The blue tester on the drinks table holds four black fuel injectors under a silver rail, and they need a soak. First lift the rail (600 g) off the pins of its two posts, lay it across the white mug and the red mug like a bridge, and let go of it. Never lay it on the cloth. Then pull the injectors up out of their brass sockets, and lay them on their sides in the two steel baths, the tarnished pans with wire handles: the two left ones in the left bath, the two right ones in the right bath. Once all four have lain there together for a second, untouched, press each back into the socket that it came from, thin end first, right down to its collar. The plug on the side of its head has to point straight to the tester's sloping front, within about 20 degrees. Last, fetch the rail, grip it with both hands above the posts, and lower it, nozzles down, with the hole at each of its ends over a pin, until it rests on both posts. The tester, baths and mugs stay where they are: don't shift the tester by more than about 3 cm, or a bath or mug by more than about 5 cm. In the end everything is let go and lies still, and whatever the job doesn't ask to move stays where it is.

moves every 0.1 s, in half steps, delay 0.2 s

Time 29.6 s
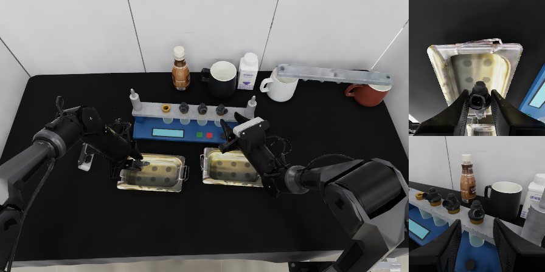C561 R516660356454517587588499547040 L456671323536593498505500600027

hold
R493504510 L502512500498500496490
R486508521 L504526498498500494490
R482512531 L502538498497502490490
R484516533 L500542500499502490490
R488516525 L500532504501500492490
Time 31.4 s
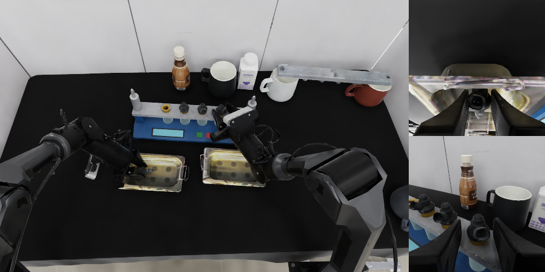C561 R510662365453515587588499548040 L457683322547588494505504600027

R502510500 L496504502500500500513
R502508500 L496504502500500500510
R502506500
hold
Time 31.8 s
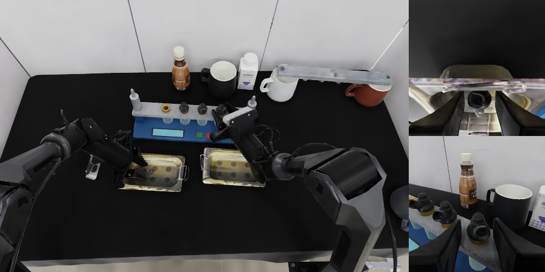C561 R510662365453516587588499548040 L457683322548588494505504600038

hold
R502502500500502500460
R500502500500502500460
R498502500500500500474
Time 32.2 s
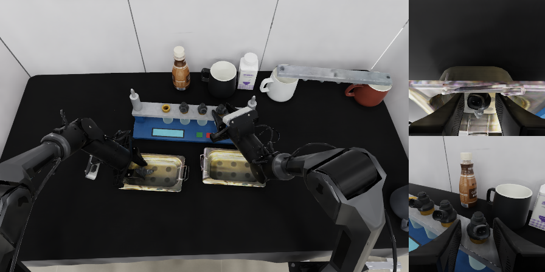C561 R511663365453516587588498547033 L457683323548588494505504600038

R500500500500500500474
R500500500502500500474
hold
hold
hold
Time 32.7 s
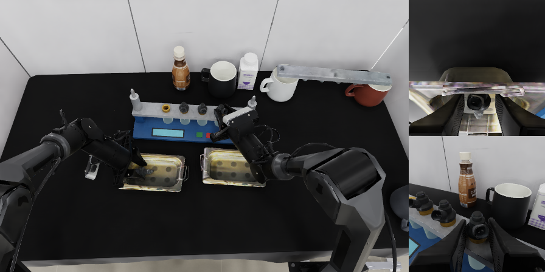C561 R511663366454516587588499547026 L457683323548588494505504600038

hold
R498472502506500502490 L500488500502500502500
R496446504514500507490 L500476500502500504500
R496434506515500509490 L500454500501500512500
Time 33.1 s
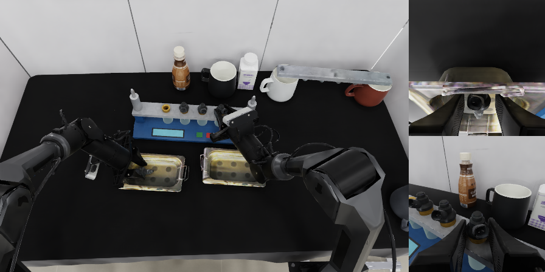C561 R511663366454516587588498547026 L457683323548588494505504600038

R496422506517500509490 L500434498503502518500
R495416508519500511490 L502434498517508515500
R495414508521500512490 L502446498531514510500
R495420508521500512490 L502458502542518507500
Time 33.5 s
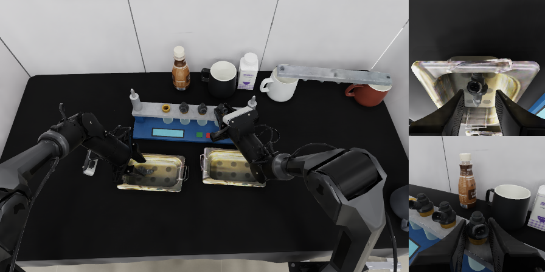C561 R511661366454515587588498547026 L457677323543590496505503600038

R495418508521500512490 L504466504546520507500
R495416508521500512490 L503468508548522507500
R495412508519500511490 L505466508548524507500
R497408492507500521490 L507466511547524509500
